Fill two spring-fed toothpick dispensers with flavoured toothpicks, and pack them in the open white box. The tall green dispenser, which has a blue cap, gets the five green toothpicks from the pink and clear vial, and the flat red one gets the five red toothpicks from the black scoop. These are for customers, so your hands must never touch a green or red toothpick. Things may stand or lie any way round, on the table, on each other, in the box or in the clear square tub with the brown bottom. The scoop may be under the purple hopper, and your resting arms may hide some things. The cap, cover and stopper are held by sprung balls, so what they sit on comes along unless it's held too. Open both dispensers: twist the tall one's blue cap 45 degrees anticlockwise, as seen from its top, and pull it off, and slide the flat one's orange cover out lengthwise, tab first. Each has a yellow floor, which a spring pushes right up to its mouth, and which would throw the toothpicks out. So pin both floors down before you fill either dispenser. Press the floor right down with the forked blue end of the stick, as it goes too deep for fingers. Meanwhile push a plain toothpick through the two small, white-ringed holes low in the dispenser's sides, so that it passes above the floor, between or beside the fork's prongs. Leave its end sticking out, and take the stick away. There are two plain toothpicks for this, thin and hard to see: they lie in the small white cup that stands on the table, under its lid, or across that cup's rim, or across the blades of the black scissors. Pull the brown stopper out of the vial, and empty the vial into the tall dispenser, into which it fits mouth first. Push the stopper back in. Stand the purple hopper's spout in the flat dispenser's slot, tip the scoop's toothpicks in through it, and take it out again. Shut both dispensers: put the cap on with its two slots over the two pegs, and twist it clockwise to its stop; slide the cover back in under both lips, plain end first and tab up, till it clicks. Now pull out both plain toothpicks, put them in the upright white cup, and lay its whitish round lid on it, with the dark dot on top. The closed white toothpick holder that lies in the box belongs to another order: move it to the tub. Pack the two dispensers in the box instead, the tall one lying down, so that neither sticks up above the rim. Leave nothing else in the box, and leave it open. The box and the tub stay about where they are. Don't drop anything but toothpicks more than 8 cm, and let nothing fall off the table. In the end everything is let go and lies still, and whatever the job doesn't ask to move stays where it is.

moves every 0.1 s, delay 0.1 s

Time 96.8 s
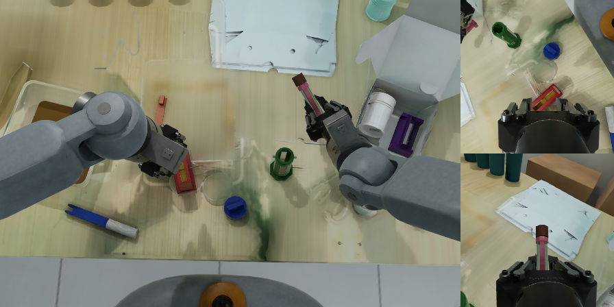C571 R541790377477561576586476545019e611682281 L478771338525596514452524416043e381697285

R492491497510495499490 L522489518503502496500e511495513
R491493492510494499490 L529485522504503495500e515494516
R496498493506497499490 L515492515502502498500
R497497495506497499490 L516493514502502498500
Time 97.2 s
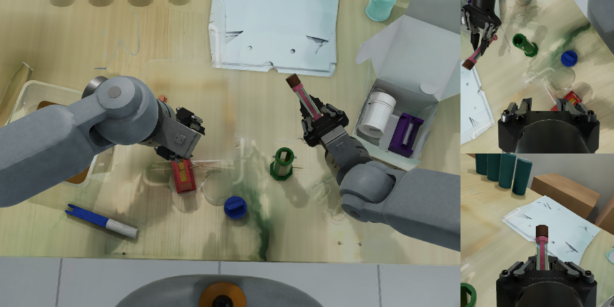C571 R538786375473551581583469547019e612684280 L487767345530594517450530419043e385697290

R493492495510494498490 L522489518503502497500
R492492493511494498490 L529485521504503495500
R496498494506497499490 L517491514502501497500
R496498495506497499490e503508496 L516492514502501497500
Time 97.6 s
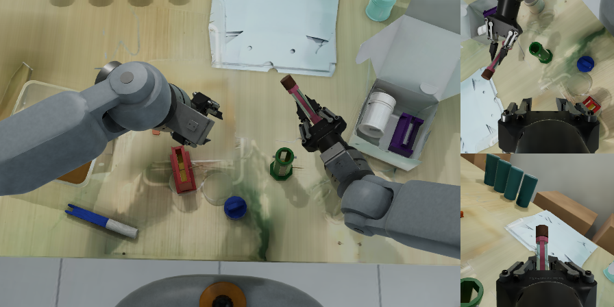C571 R536784373468542585579462548019e613685279 L495762351535592519449536422043e389697293

R493492496509495499490e503510495 L523489518503502496500
R494492495510494499490 L529485522504503495500
R498496498507497499490 L517491515502502497500
R499497497507497498490 L516491515502501498500
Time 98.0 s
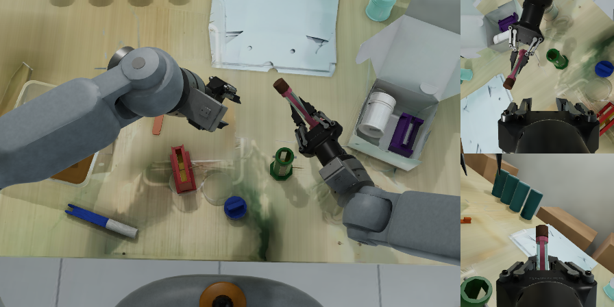C571 R533779372462530587574454548019e613689278 L504758358541589522449542425043e395697297

R494494496509495498490 L521489517502501497500
R494495496508496499490 L525487518503502496500
R497497497507497499490 L517491516503502497500
R494494496510495498490 L508496509
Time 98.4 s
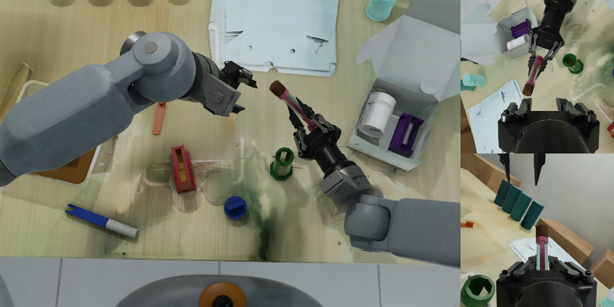C571 R530777370458521588571448547019e612691278 L511754363545586523449547428043e399697300

R493492496511494498490 L502499503
R494495496510495498490e500511498
R498498498506497498490e501508497
R500498499504498499490
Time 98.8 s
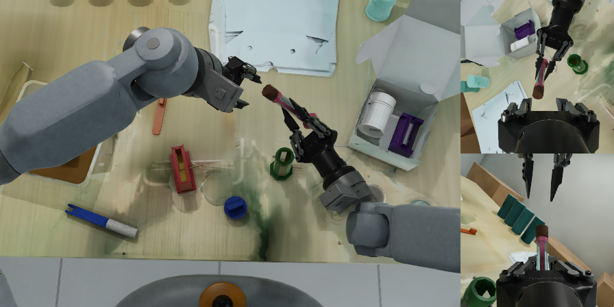C571 R527774368451510587566440545019e612694279 L512754364545586524449547428043e400697300

R498495500505498499490
R498495500506498499490
R497496499505497499490
R498497499505498499490
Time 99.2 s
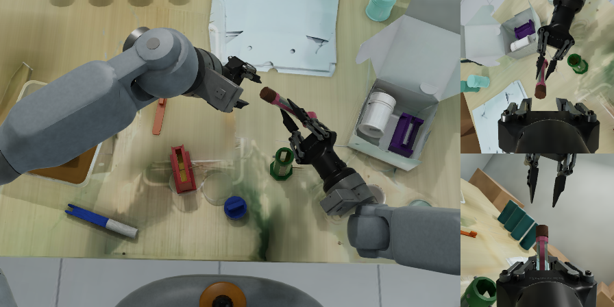C571 R526771367448504585564436542019e611695279 L512754364545586524449547428043e400697300

R498497499505498499490
R497498499504498499490
hold
Re501503497
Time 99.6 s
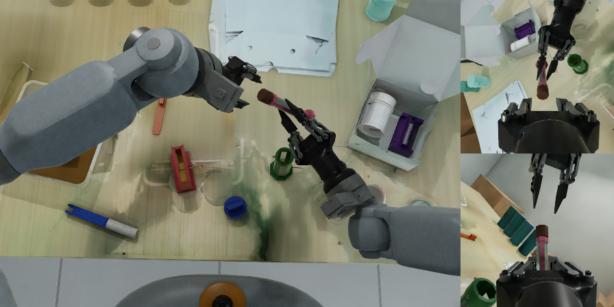C571 R525771366446501584563434541019e611697279 L512754364545586524449547428043e400697300

Re502503497
R502501502
R501500501
R501500501
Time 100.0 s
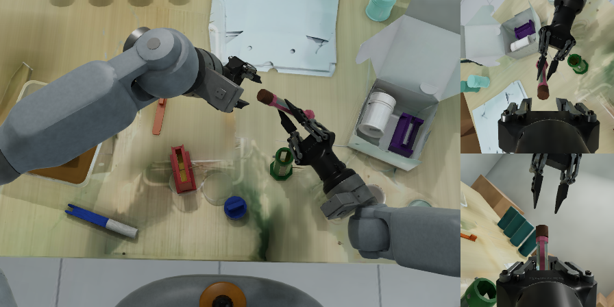C571 R525771366446501584563434541019e611697278 L512754364545586524449547428043e400697301

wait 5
L506508502
L510514504
L510518502
L506515502
L504512502
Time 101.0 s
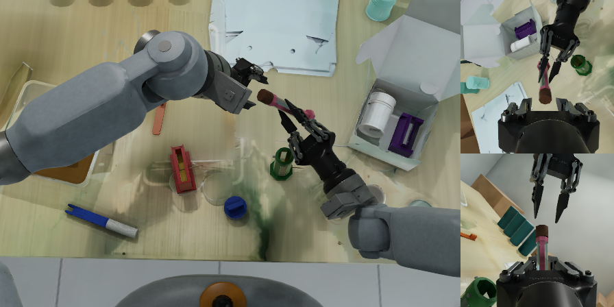C571 R525771366446501584563433541019e611697278 L516759365546586524449547428043e403699302

L503510502
L503510502
L503508501
L502508501
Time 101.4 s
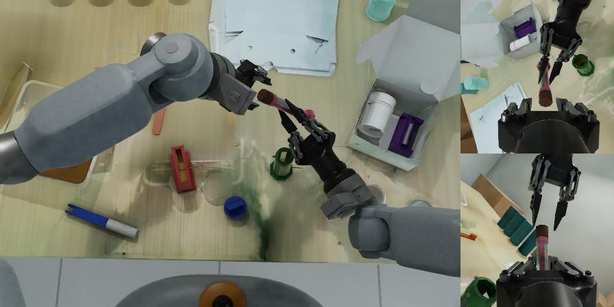C571 R525771367446501584563433541019e611697278 L517761366546586524449547428043e405700302

L501507501
L501508501
L502507501
L501505500500500499460
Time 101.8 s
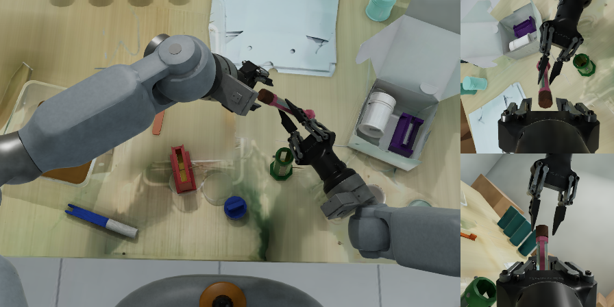C571 R525771367446501584563433541020e611697278 L519763367546586524449548428038e406701302

L500502499500500499460e499505498
L498502499500500500468
L499500500500500500476
L499500500500500500476
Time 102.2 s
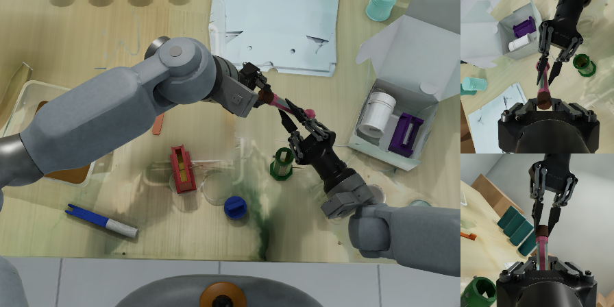C571 R525771367446501584562433541020e611697278 L518764366546585524449548428025e405702302

L499500500500500500476
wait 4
L494495501
L488491502
L485487503
L486487503
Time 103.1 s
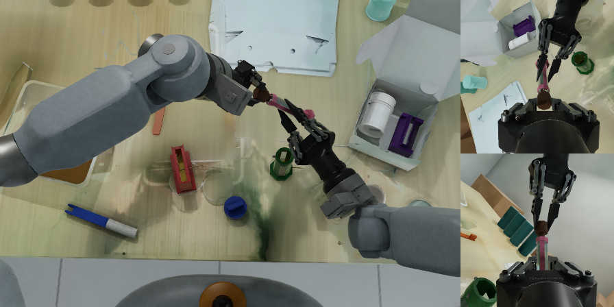C571 R525771367446501584563433541020e611697278 L514761367546586524449548428025e403701301

L493491502
L498496501
hold
hold
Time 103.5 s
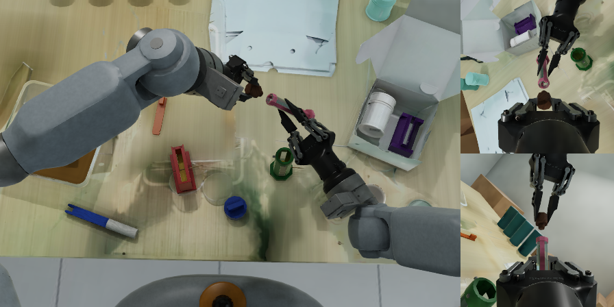C571 R525771366445501583561432541020e612696278 L512759368546585524449548428025e401700300

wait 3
R502502496503495495490
R503503493506490490490
R507504493507489487490
R506503494508489487490
R506503493508488488490
